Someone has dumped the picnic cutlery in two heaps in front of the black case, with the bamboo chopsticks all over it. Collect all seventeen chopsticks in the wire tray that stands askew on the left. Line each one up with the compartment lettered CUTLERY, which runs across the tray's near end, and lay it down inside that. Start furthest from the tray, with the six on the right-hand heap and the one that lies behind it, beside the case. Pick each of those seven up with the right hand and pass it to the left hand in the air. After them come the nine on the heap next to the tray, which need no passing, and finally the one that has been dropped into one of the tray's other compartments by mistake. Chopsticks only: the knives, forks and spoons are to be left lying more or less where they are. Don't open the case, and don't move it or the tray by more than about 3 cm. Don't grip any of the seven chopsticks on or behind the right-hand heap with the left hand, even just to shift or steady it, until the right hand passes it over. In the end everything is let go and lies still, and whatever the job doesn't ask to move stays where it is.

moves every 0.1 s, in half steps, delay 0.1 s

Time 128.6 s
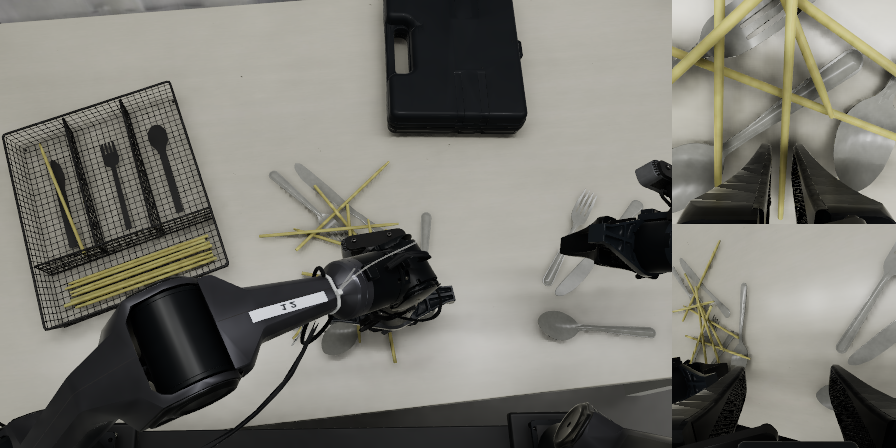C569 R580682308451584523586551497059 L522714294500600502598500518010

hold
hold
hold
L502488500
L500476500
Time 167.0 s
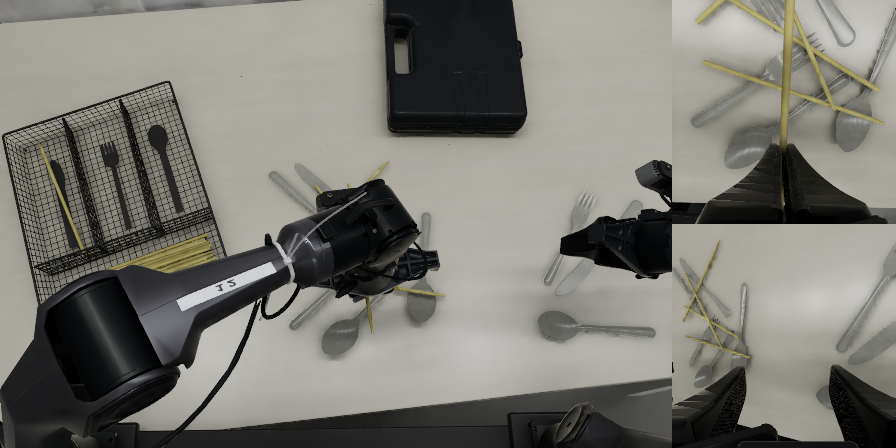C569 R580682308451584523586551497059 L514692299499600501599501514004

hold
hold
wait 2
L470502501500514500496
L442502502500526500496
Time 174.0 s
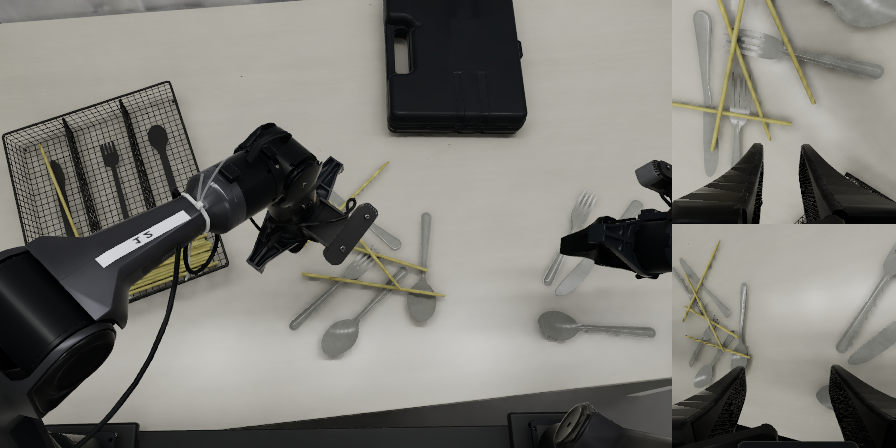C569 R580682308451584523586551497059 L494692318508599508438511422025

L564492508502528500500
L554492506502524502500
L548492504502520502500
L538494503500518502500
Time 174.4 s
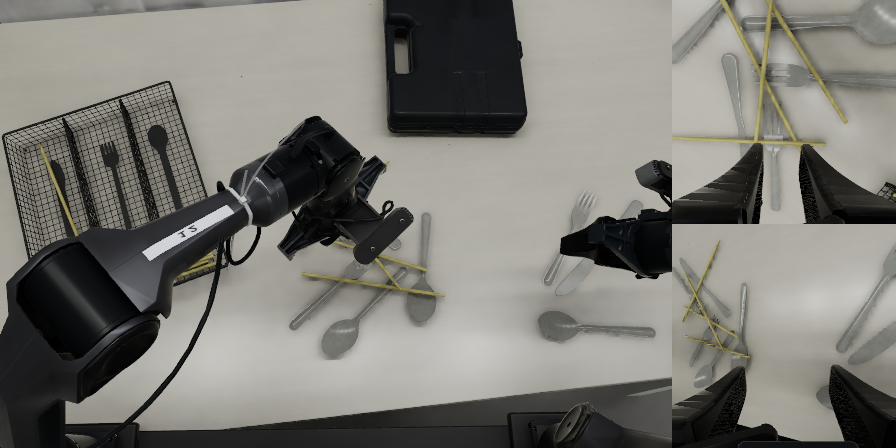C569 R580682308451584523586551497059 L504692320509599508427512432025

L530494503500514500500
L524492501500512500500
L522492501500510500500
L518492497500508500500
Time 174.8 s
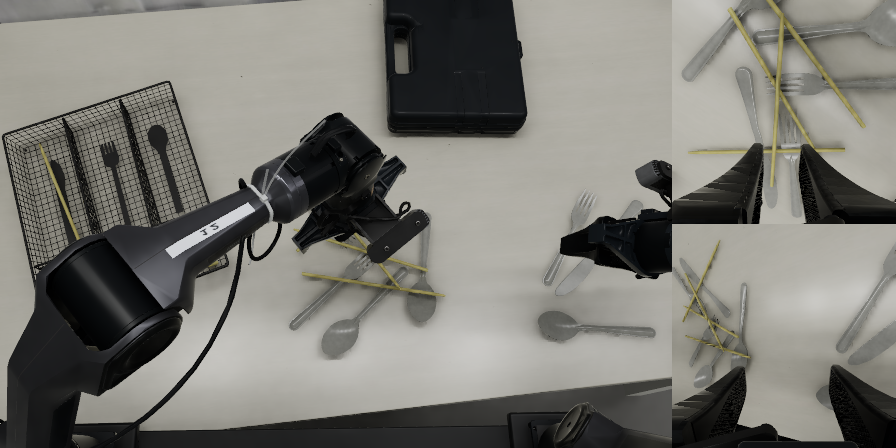C569 R580682308451584523586551497059 L509692321510599508423513438025

L512498496
L506504496
L504508496
L504506496
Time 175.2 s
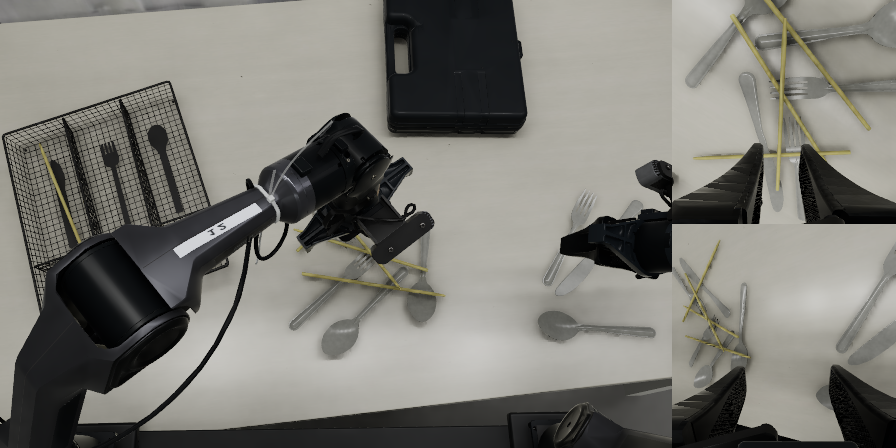C569 R580682308451584523586551497059 L510693321509599508421512440025

L502504496
L504502496
L504500496
L504500496
L504500496
L504498498
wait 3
L498516510496500502486
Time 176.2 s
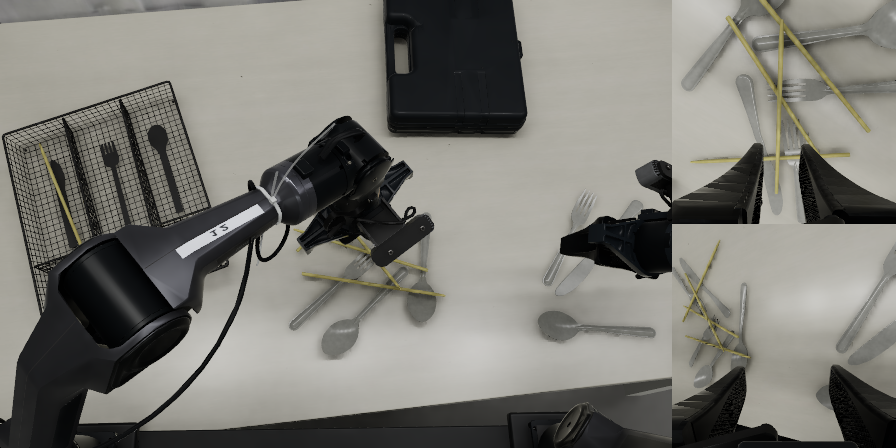C569 R580682308451584523586551497059 L510693321509599507421512440025

L497532522494500506486
L493546530492500508493
L489548534490498510500
L485550529490498510500
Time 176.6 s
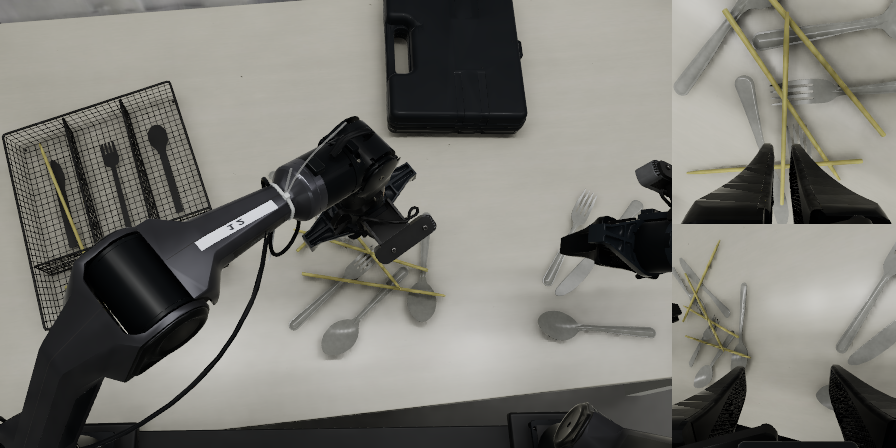C569 R580682308451584523586551497059 L511699323507600505419508441012

L487552521492498508500
L490552512494498504500
L492548508
L496536510
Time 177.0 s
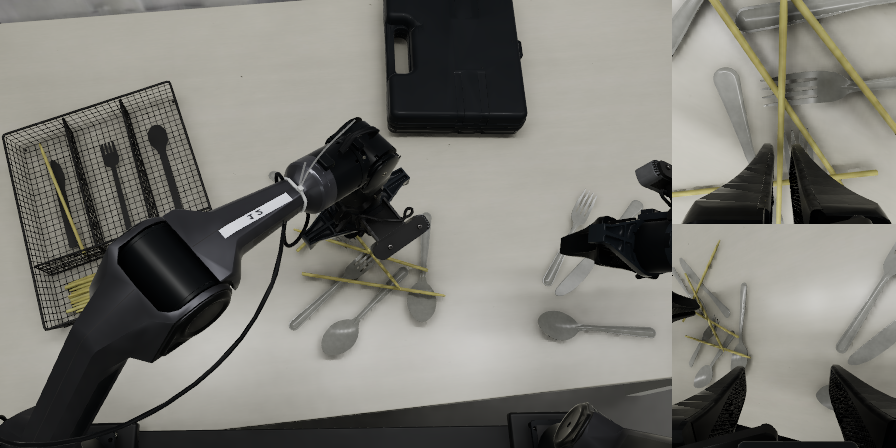C569 R580682308451584523586551497059 L510709325501600500419501441012

L496528508
L496516506
L494510504
L494504504
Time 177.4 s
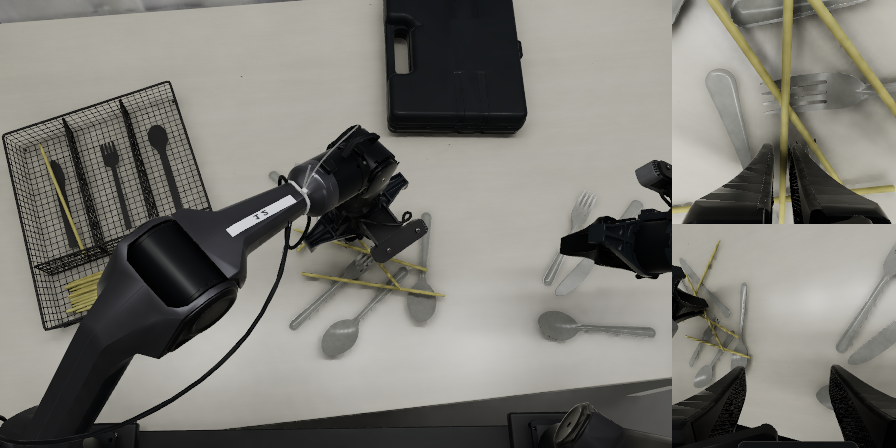C569 R580682308451584523586551497059 L510713326502600501419502441012

L494502504
L494502504
L494502504
L494502502500498500488
L496502502500498500488
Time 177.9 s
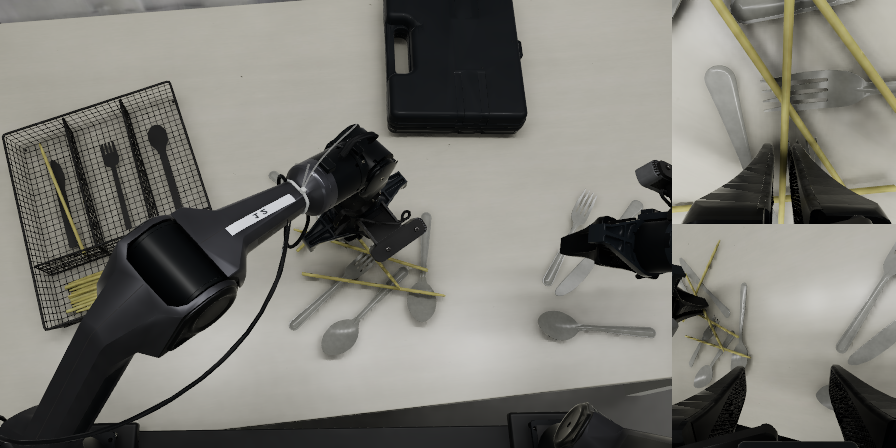C569 R580682308451584523586551497059 L510713326502600501420502441008

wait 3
L500488498
L500476498
L500440500506500494496
L502404502513500485496
L502378502519500481496
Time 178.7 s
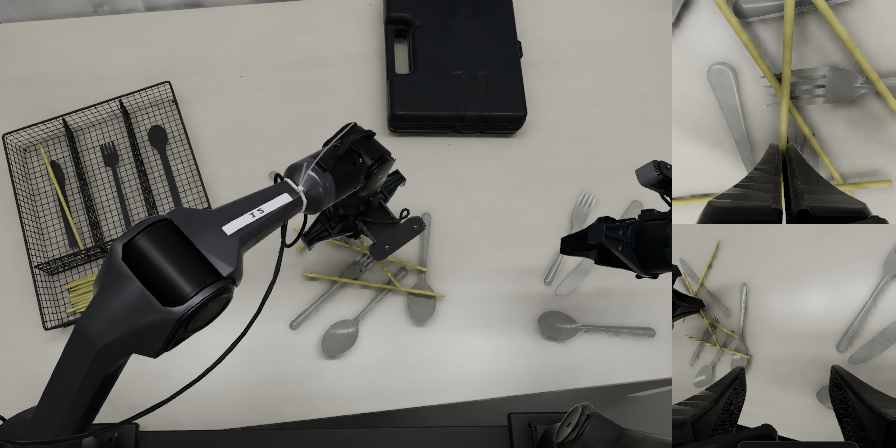C569 R580682308451584523586551497059 L509710326503600502420504440004

L506372504523500477496
L506412506517500483496
L504452504510500492496
L502480502
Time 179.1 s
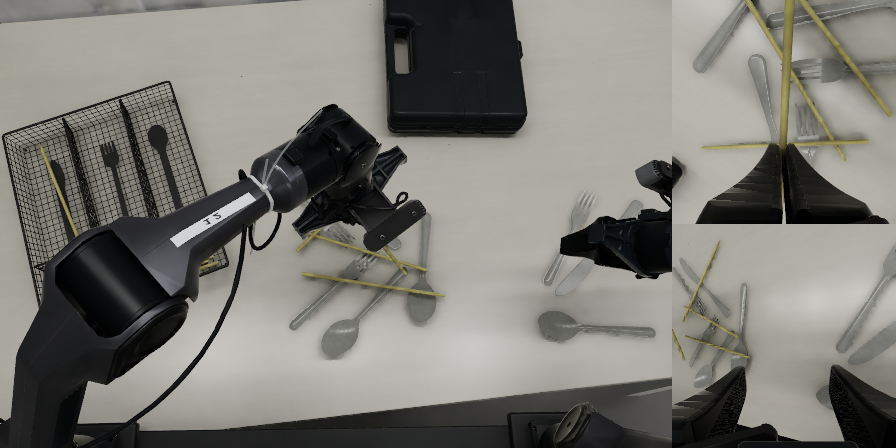C569 R580682308451584523586551497059 L509693327513599511421517441004

L502490500
L502490500
L502490500
L502490500
L502490500
L502492500
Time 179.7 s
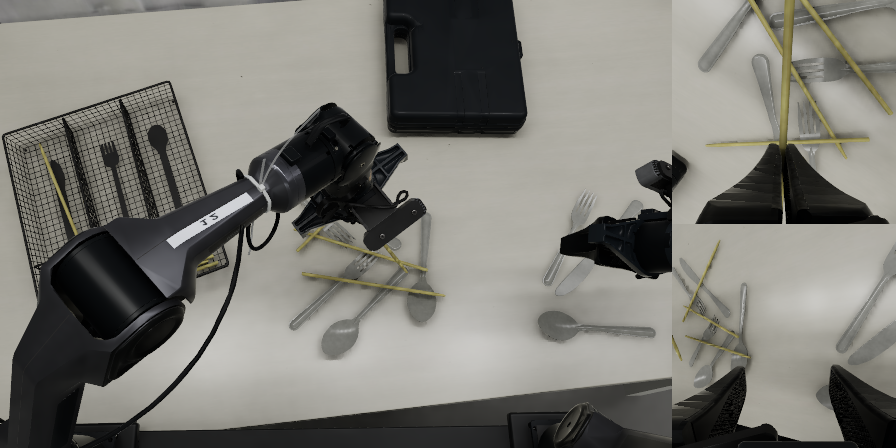C569 R580682308451584523586551497059 L509692327513598512421518441004

L500494500
hold
hold
hold
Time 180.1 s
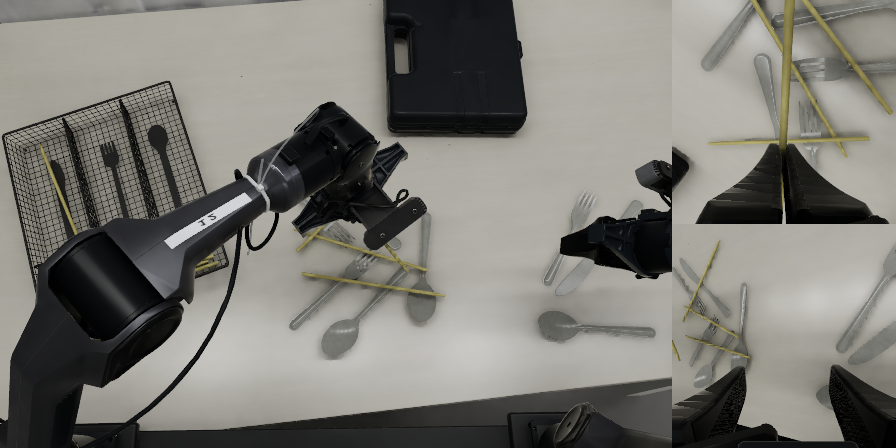C569 R580682308451584523586551497059 L509692327514598512421518441004

hold
L472500497498488500496
L444502490494474500496
L421504485492464500496
L413508485490458500496
L413508485492458498496
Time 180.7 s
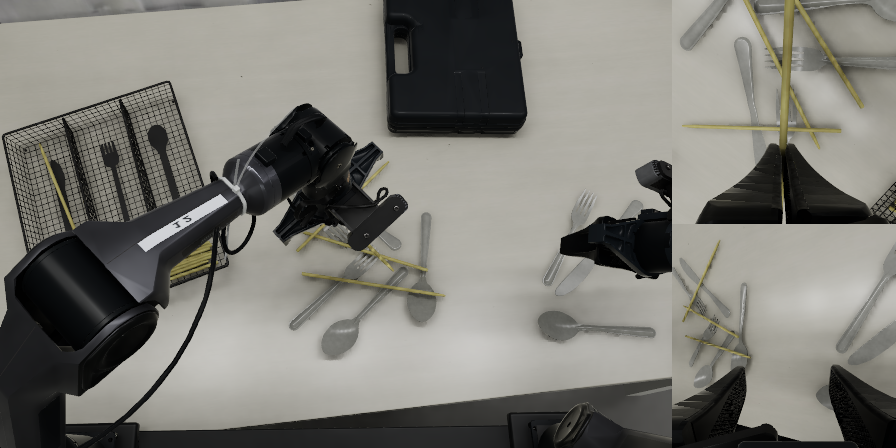C569 R580682308451584523586551497059 L501691325511599511429515431004

L415508485492458498496
L417508483492458498496
L417508483492458498496
L417508481492456500496
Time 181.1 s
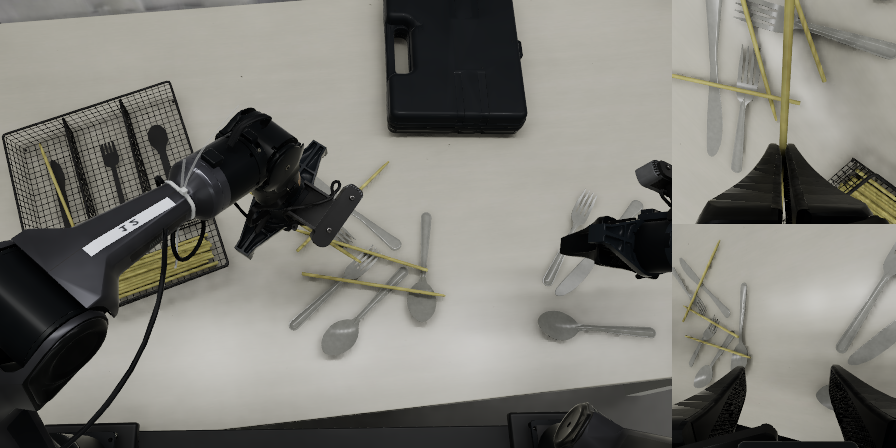C569 R580682308451584523586551497059 L486691322508599509447512416004

L417508481492456500496
L417508481492456500496
L417510481492458500496
L417510481494458500496
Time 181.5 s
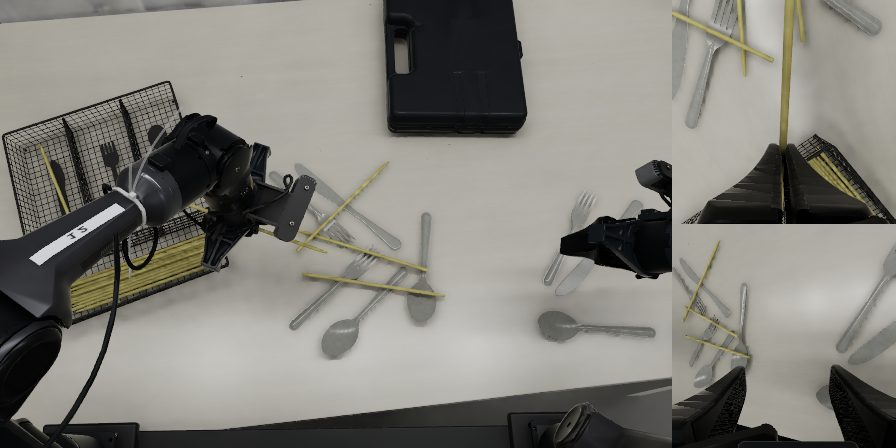C569 R580682308451584523586551497059 L472691319505600507468508406004

L415510481494458500496
L415508481494456500496
L415508481494456502496
L417508481494458502496
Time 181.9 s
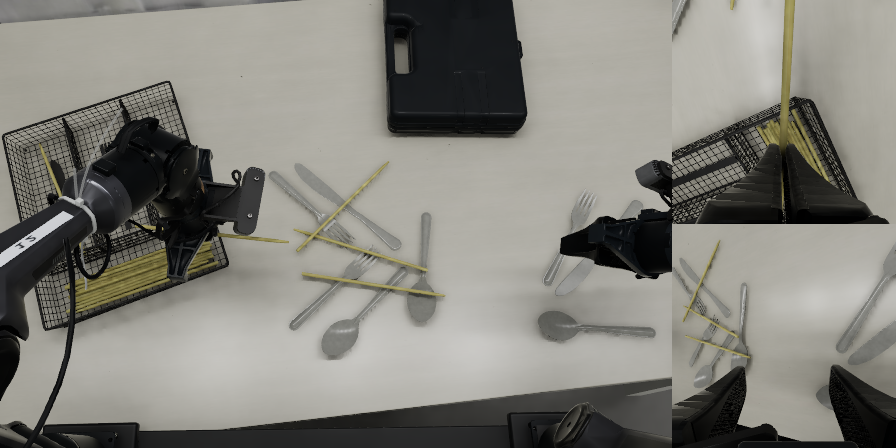C569 R580682308451584523586551497059 L458691316502600505491505401004

L415508479494458504496
L413508479494458504496
L413510477494458504496
L413516477494460506496
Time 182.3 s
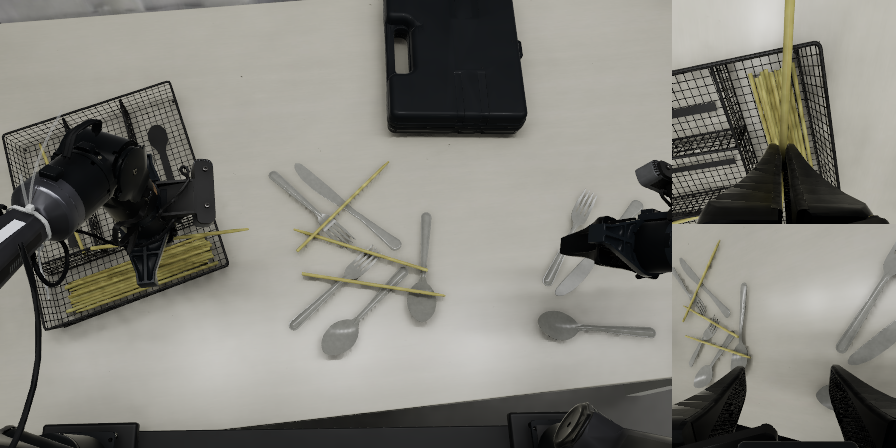C569 R580682308451584523586551497059 L445691314500600503516503401004

L415520477494460506496
L431542481496472504496
L447562486498484502496
L472580493500494500496
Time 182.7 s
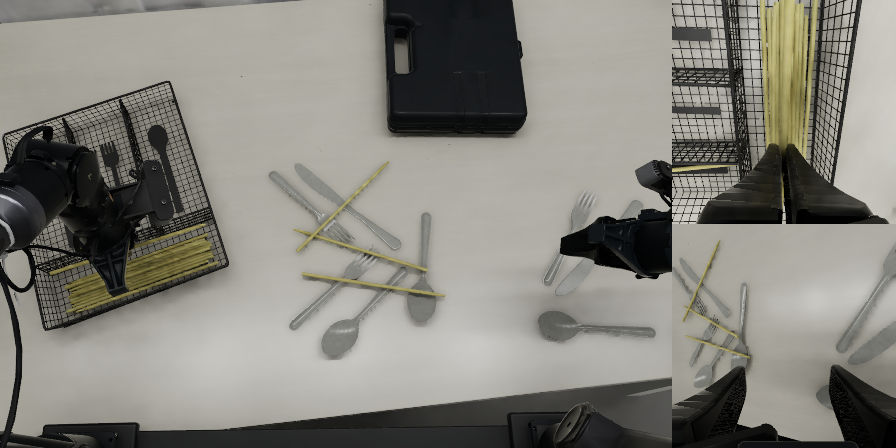C569 R580682308451584523586551497059 L432694311497600501535502406004

L486594495
L496582496
L498566496
L498544496
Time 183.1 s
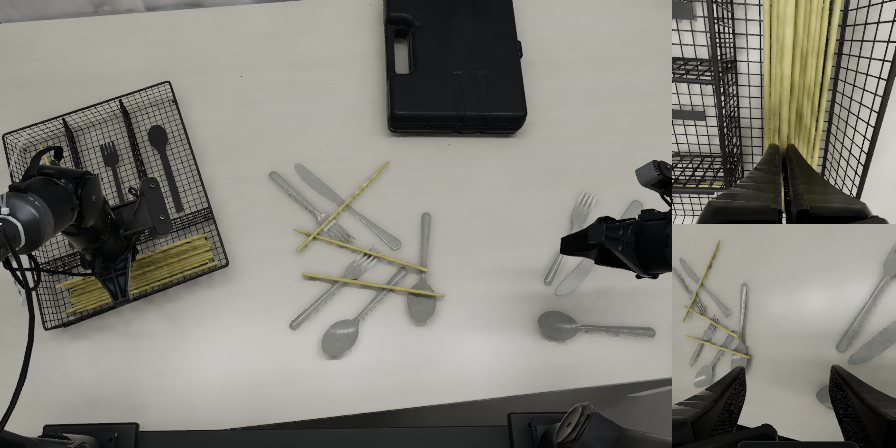C569 R580682308451584523586551497059 L430706310497600501537502407004

L498532494
L496522492496500500514
L496518490496500500510
L496516490496500500507
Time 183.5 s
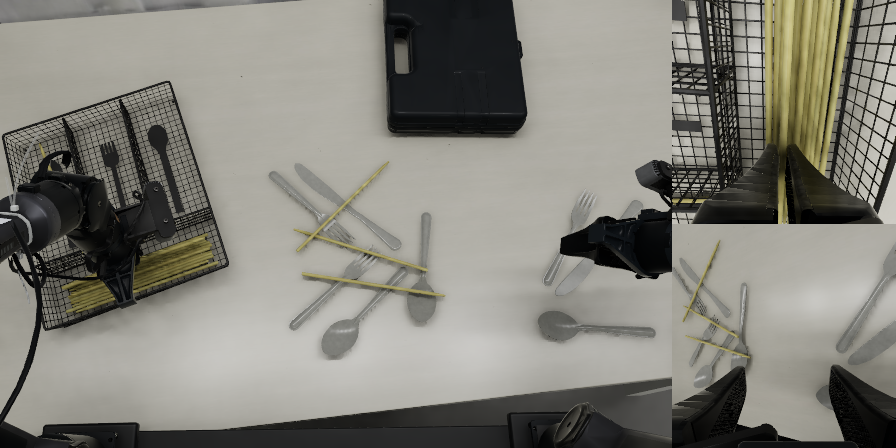C569 R580682308451584523586551497059 L430709311497600502537503407011

L498514490
L498514488
L498514488
L498482490
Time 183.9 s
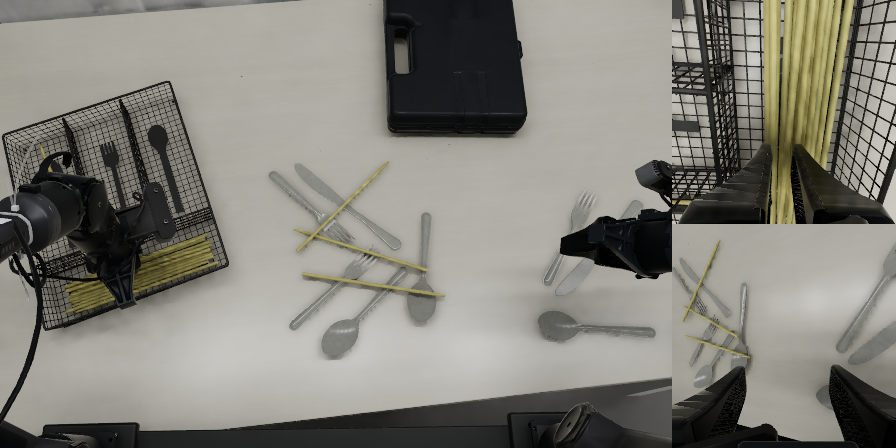C569 R580682308451584523586551497059 L430710311497600502537502407014

L498446496
L512410504500498500500
L524386511502496498500
L549408518504492496500
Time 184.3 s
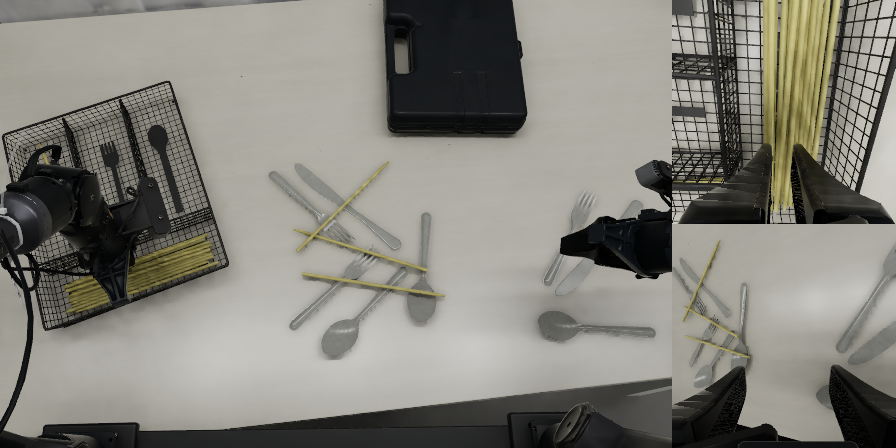C569 R580682308451584523586551497059 L430702310497600501538502407014

L571436523506488494500
L575460521504486494500
L581474525504484492512
L585484527504484492512
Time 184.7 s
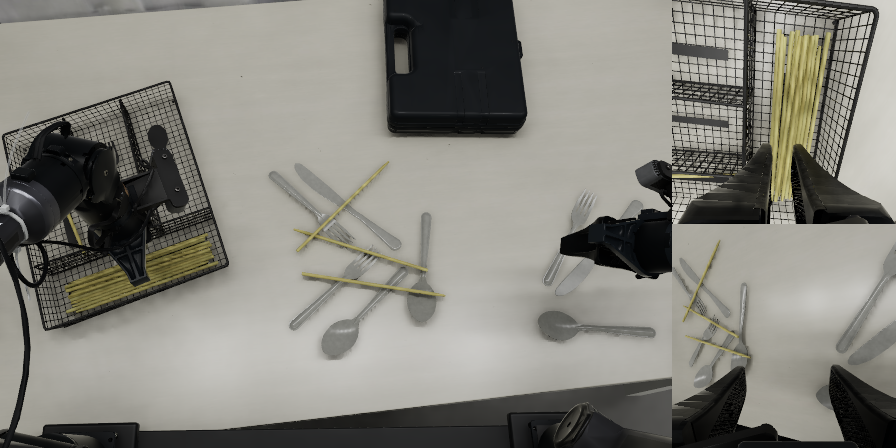C569 R580682308451584523586551497059 L439693314498600504542505410017

L583494525504486492506
L585496525504486492500
L587496529504486492500
L583494529504486492500
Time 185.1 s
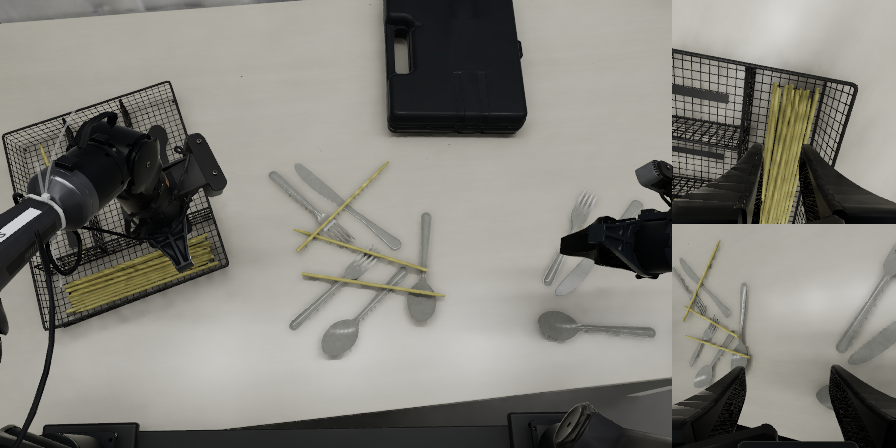C569 R580682308451584523586551497059 L451692318500600506549505413025

L585494529504486492500
L589494529504486490500
L585494527504486492500
L587494527504486492500
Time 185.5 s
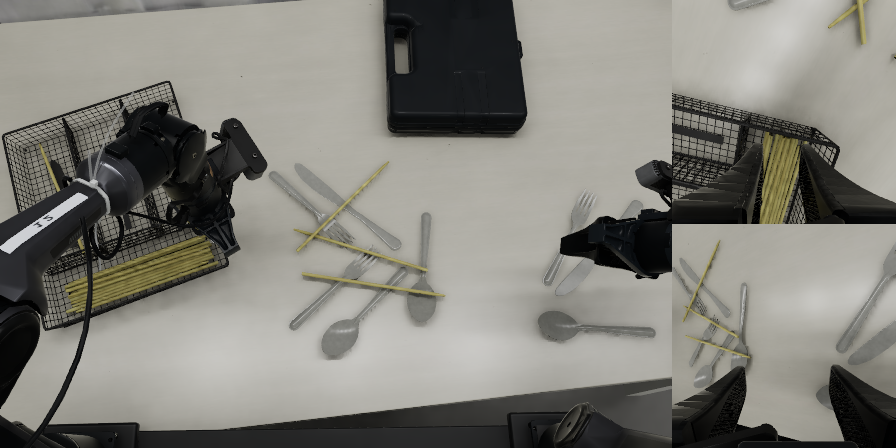C569 R580682308451584523586551497059 L464693323503600508555505417025

L589494527504486490500
L585494525504486492500
L587494525502486492500
L589494525502486490500
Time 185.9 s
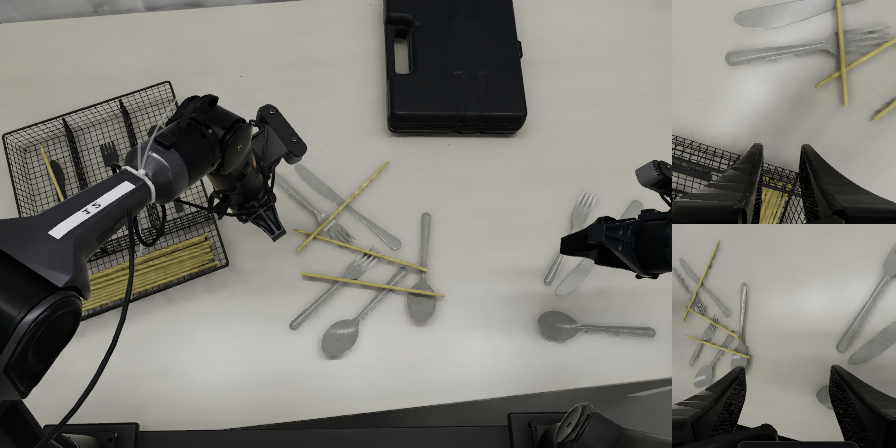C569 R580682308451584523586551497059 L477693328506599512561506421025

L583494523502488492500
L585494523502486492500
L587492523502486492500
L583492521502488492500
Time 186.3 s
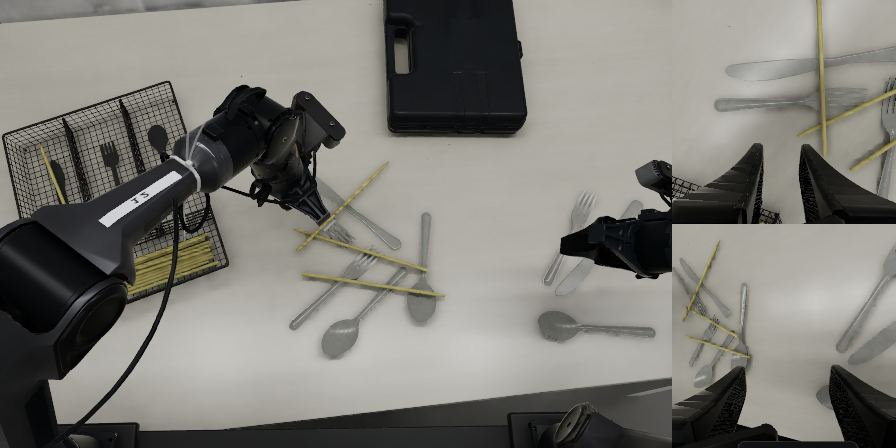C569 R580682308451584523586551497059 L490694334509599514567505426025

L575492517502490492500
L563492514502490494500
L552492512500492494500
L544490508500494496500
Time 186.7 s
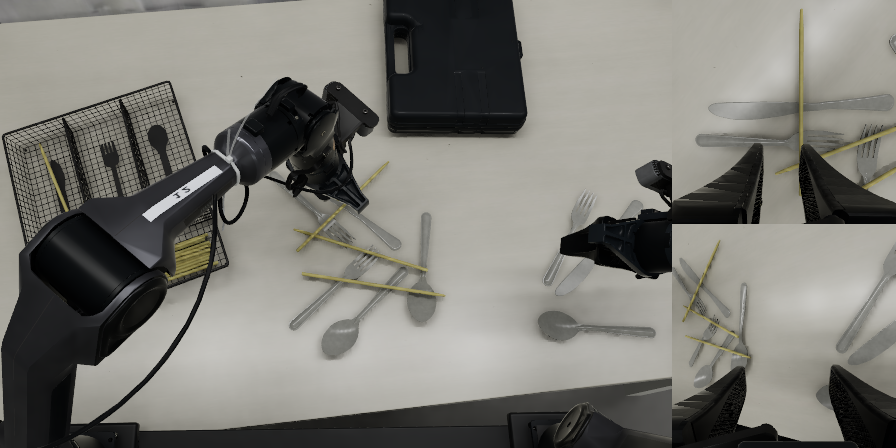C569 R580682308451584523586551497059 L500694337511598516571503430025

L538490507500496496500
L532490503
L530490501502496496500
L524490499
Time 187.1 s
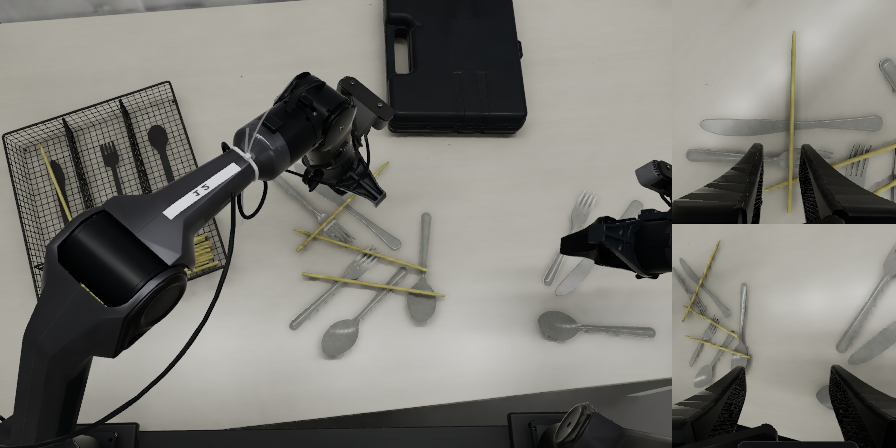C569 R580682308451584523586551497059 L505695339512598516573502432025

L518496497
L514502499
L512506500
L512502500
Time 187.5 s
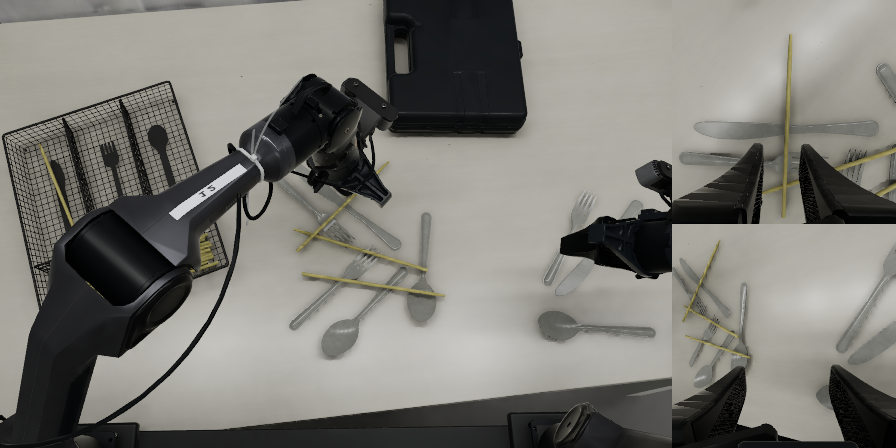C569 R580682308451584523586551497059 L506696339512598516574502433025

L510498500
L510496498
L510496498
L510496496
L508496496
L508496498
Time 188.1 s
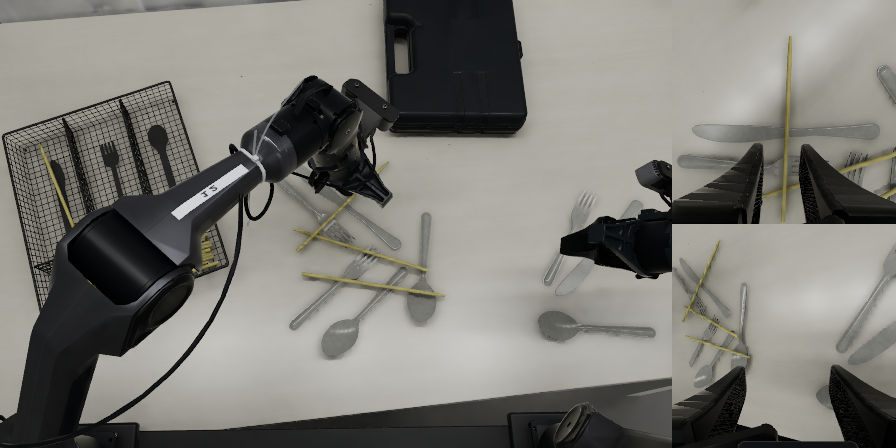C569 R580682308451584523586551497059 L507696339512598516574502433025

L506496498
L504494500
L502496502
L500496502
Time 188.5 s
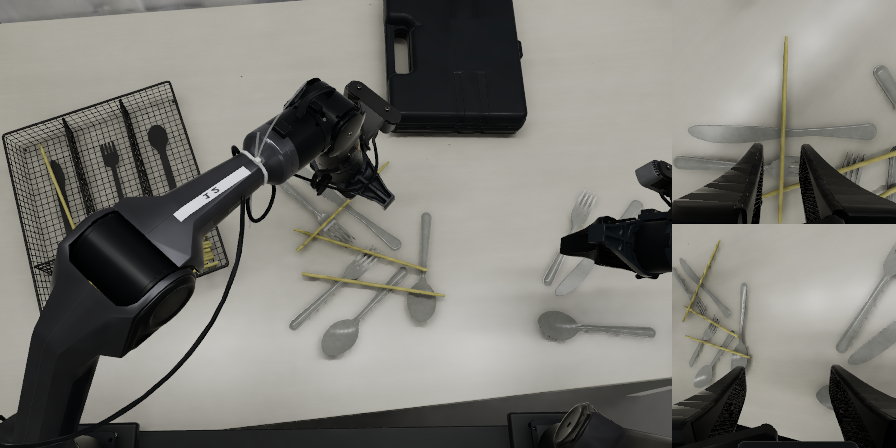C569 R580682308451584523586551497059 L508696338512598516574502433025

L500496502
L500496502
L500496502
L500496502
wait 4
L506524506494500504489
L512552512488500508489
L512580510484500513494
L504598500481500517500
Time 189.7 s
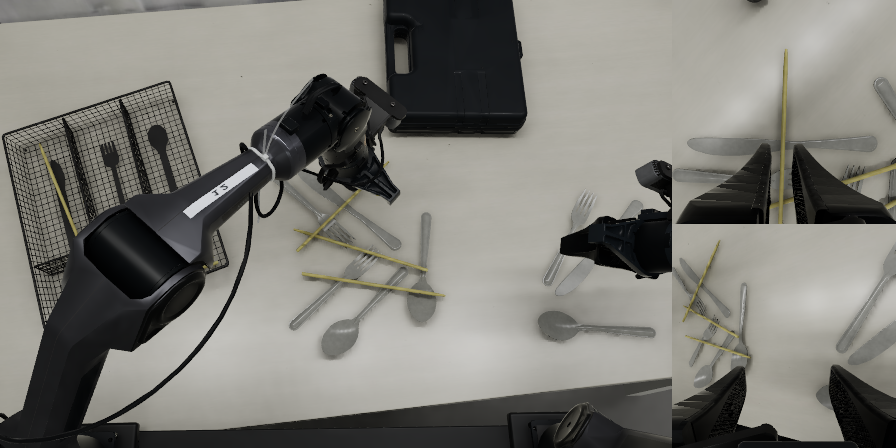C569 R580682308451584523586551497059 L510699341512598516574502433015

L500590494484500513500
L498574492490500508500
L498552492494500504500
L502540496
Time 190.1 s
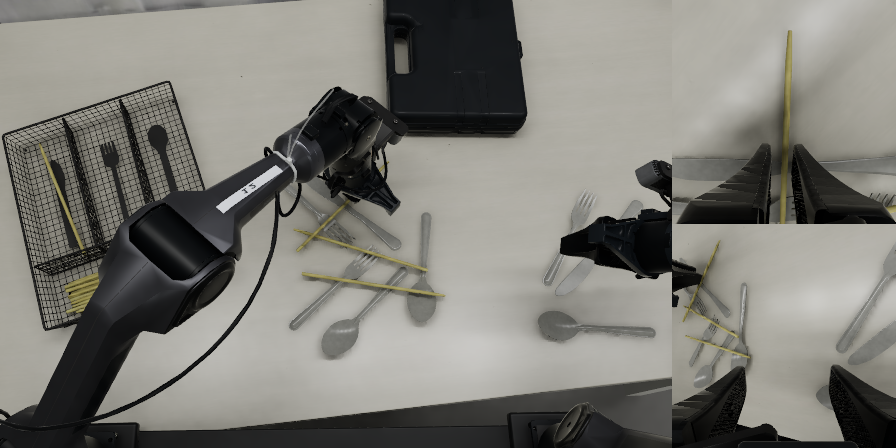C569 R580682308451584523586551497059 L510711341506599509574501433015

L500528494
L498524492
L498520490
L498518490
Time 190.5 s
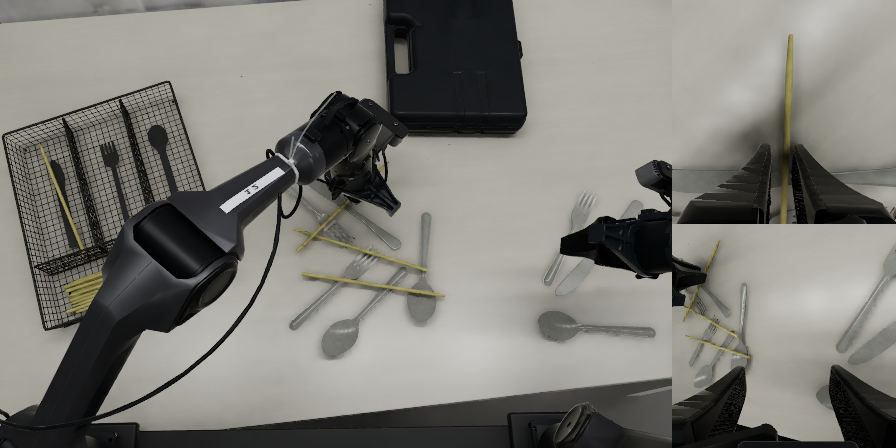C569 R580682308451584523586551497059 L510713342507599510574502433015

L496518490
L498518490
L498516490496500504485
L498510492498500502485
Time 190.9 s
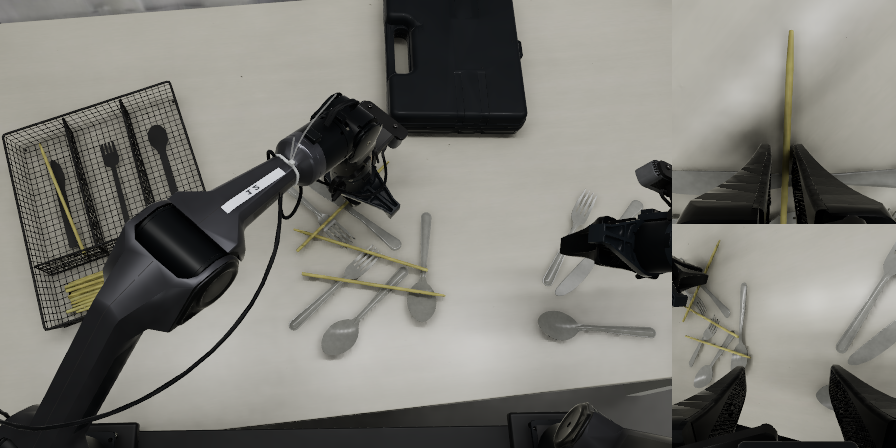C569 R580682308451584523586551497059 L510715342506599509574502433010

L498506494
L498504496
L498504496
L498492496
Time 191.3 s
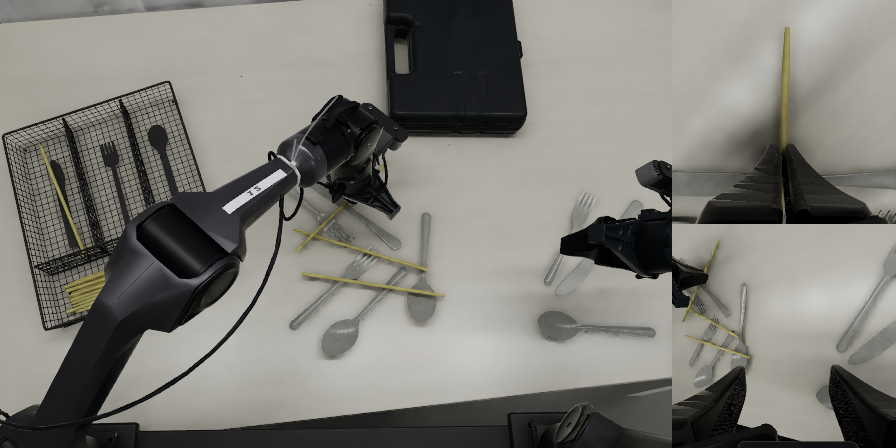C569 R580682308451584523586551497059 L510715341506599509574501433004

L498480496
L498438496506502494496
L498398498516502487496
L500364504523500481496
L506350510529500475496
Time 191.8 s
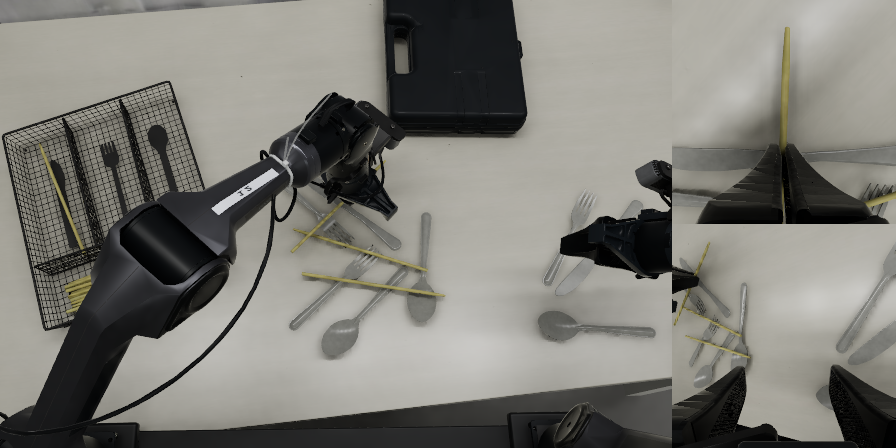C569 R580682308451584523586551497059 L509708339508599511574502433004

L508392512521500481496
L506438510514500487496
L504472508508500494496
L502484506
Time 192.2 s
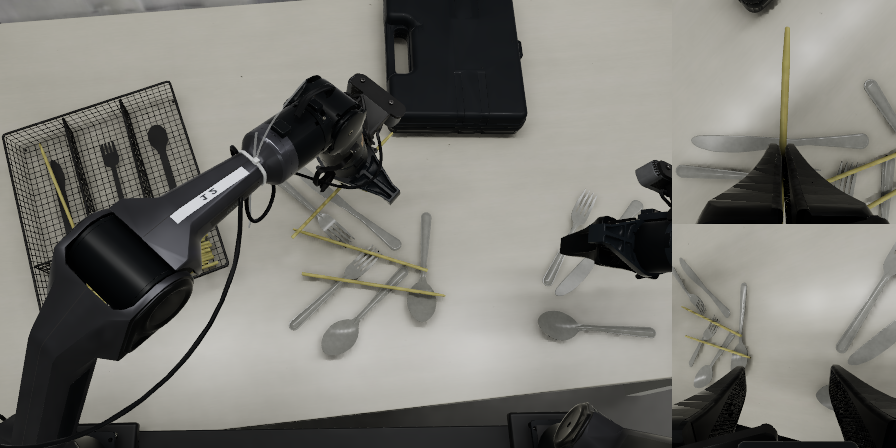C569 R580682308451584523586551497059 L510694340516597520574502433004

L504480508
L506478510506500496496
L504480508
L504484508
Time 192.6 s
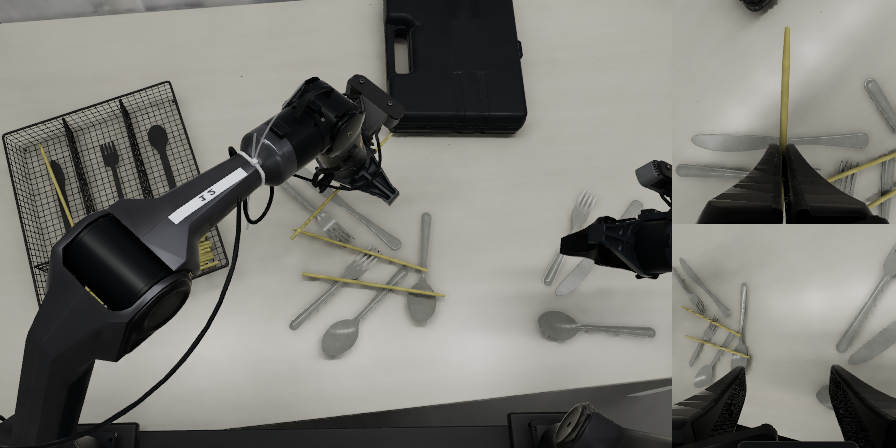C569 R580682308451584523586551497059 L509693340516597521574502433004

L504488506
L502494504
L500498504
L500498502
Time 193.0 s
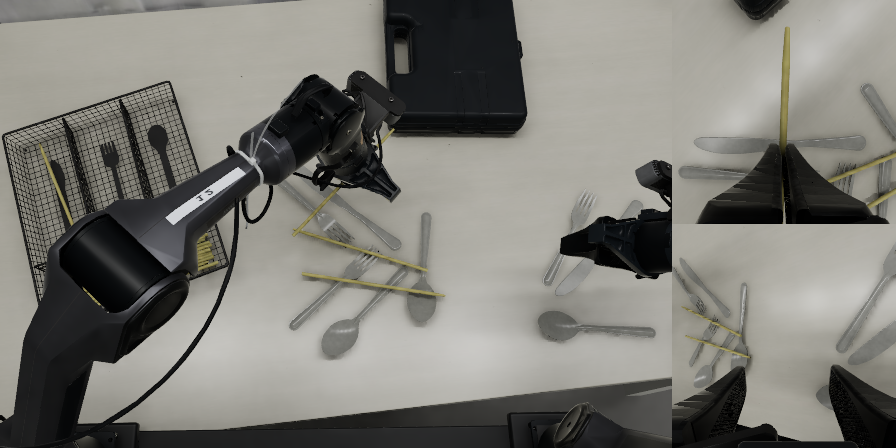C569 R580682308451584523586551497059 L510692340517596522574502433004

hold
hold
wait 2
L474502489498506502496
L449504478496510504496
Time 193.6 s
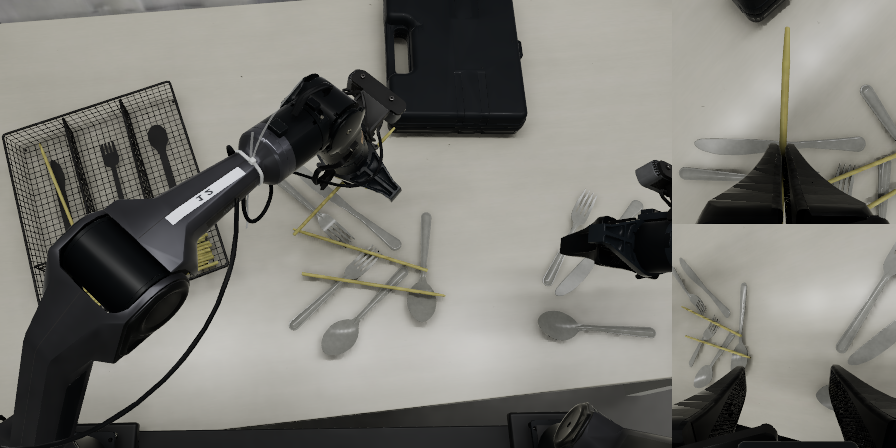C569 R580682308451584523586551497059 L510691340518596522574502433004

L429506467496514506496
L419510467496514506496
L419510465496514506496
L421510465494514506496
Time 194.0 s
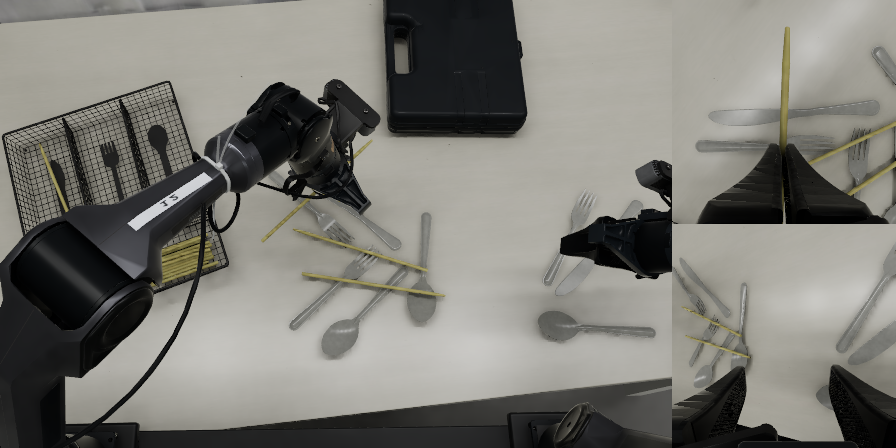C569 R580682308451584523586551497059 L500691336516597520569504428004

L421510465494514506496
L421510463494516504496
L419510463494516504496
L421510463494516504496
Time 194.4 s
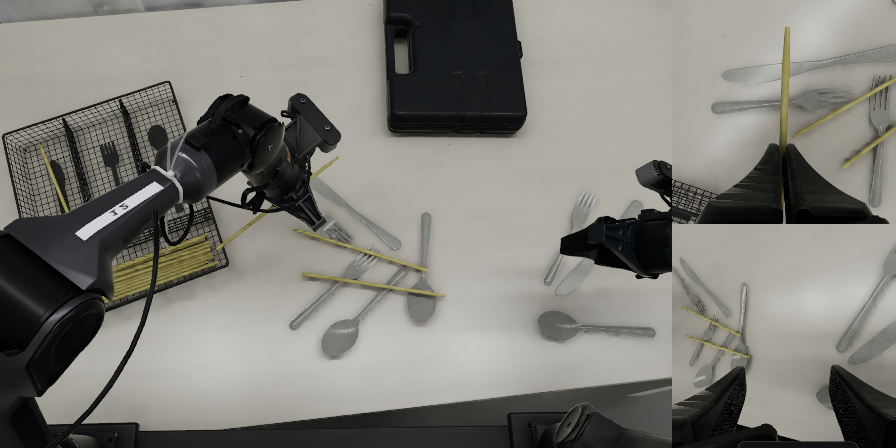C569 R580682308451584523586551497059 L487691330515597517563504422004

L421510463494514504496
L420510461494514504496
L420510461494514504496
L420510459494516506496
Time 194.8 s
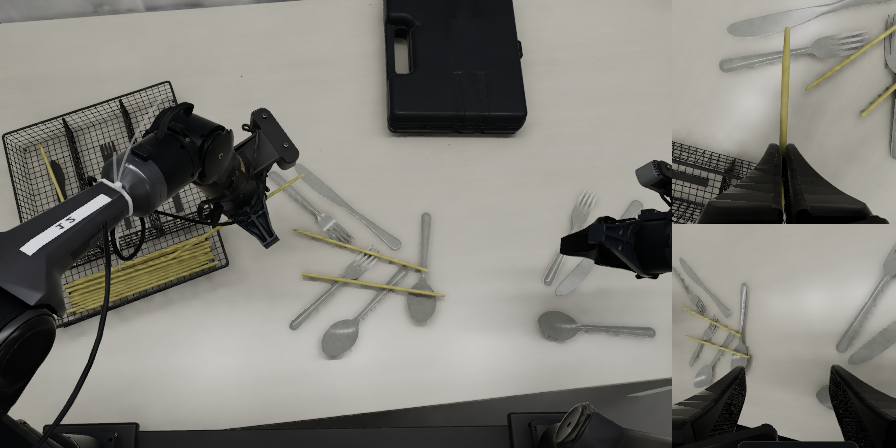C569 R580682308451584523586551497059 L474691325514598514556504417004

L422510459494516504496
L422510459494516504496
L422512459492514504496
L420512459492514504496
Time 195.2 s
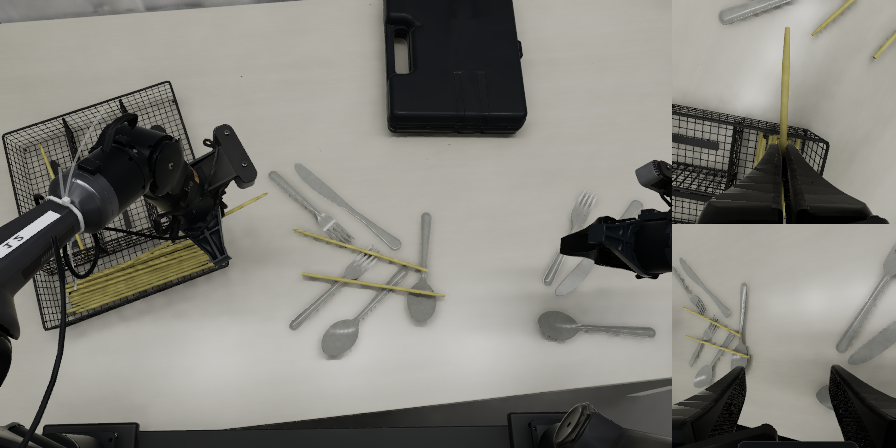C569 R580682308451584523586551497059 L461691320512599512549505413004

L420512457492514504496
L422512453490516504496
L424518451490516504496
L426526451488516504496
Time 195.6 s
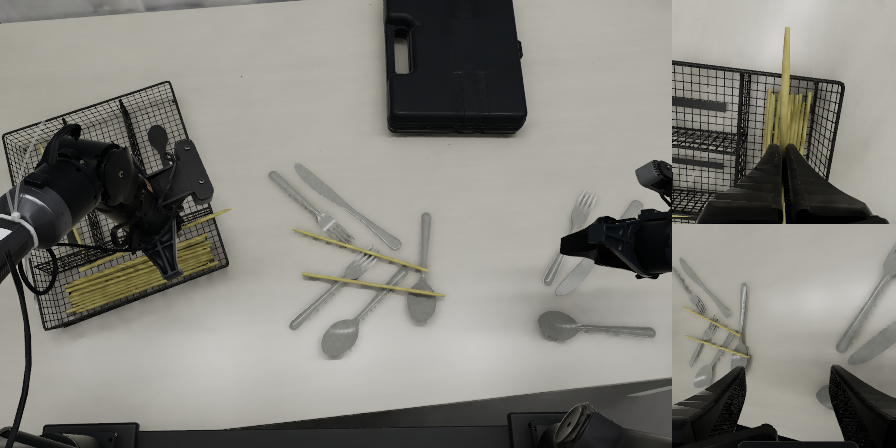C569 R580682308451584523586551497059 L448691316510599511542505409004

L440548456490510502496
L457566464492506500496
L477580475494504498496
L489590484
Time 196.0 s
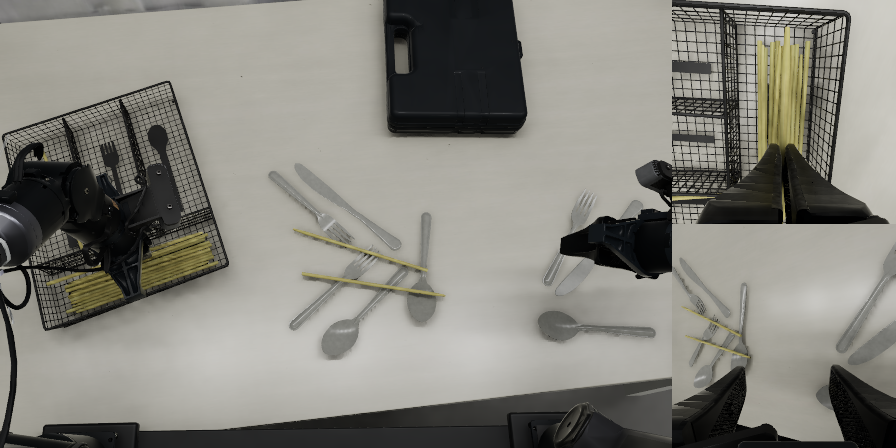C569 R580682308451584523586551497059 L439697311509599508537504407004

L496580488
L498566488
L499546486
L499534484494498500496
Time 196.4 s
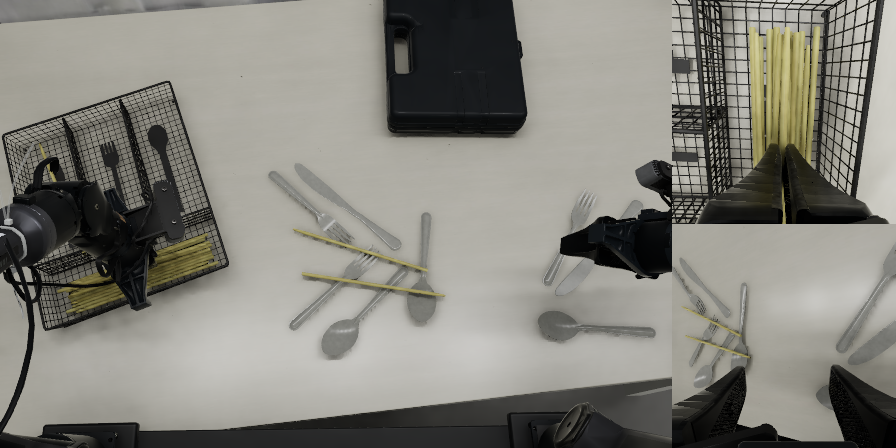C569 R580682308451584523586551497059 L438707311510599508536504407004

L499524482494498500514
L499520480492498500510
L497518480492498500507
L497516480492498498500
